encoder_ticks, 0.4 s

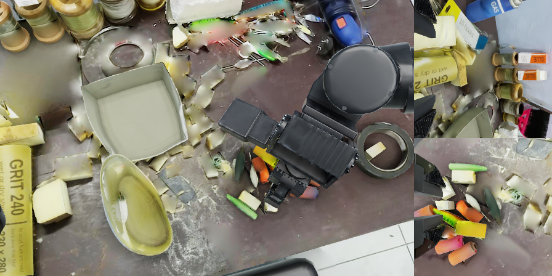R joints -89 -53 106 -122 -138 57 -58, 275 -171 43, 1 0 -100, 67 -74 0, 28. L joints 19 9 28 -154 -13 72 -55, 374 331 144, 79 -22 -57, -26 -96 0, 82. Camera 167 -3 767, 30 -8 -95, -26 -97 0
1038,1444,3253,665,480,2697,1382,28,2261,2152,2371,292,1901,2871,1421,82

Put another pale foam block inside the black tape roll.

1054,1453,3256,679,500,2693,1397,4,2261,2152,2371,292,1901,2871,1421,82
